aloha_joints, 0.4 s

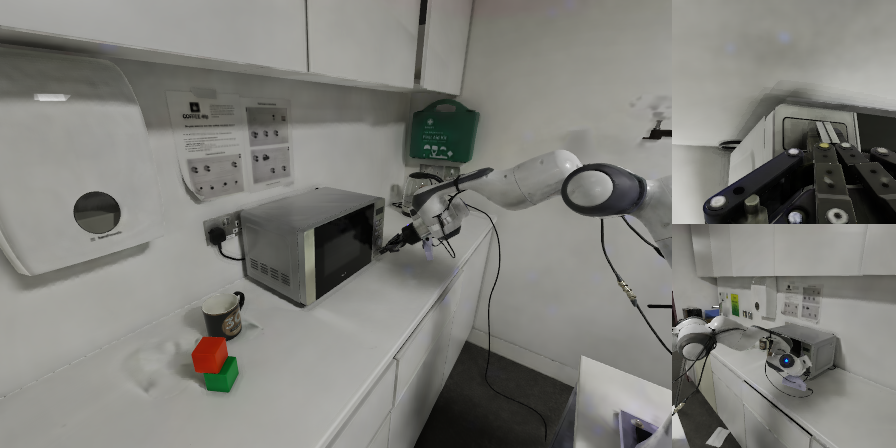R joints -32 42 19 -88 63 157 -96, 808 -193 48, 72 30 -63, -38 93 1, 0. Camera 301 697 549, 60 -72 -36, -77 -64 0
[-0.555, 0.734, 0.333, -1.540, 1.098, 2.732, -1.676, 0.00]

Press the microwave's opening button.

[-0.526, 0.785, 0.311, -1.470, 1.060, 2.737, -1.635, 0.00]
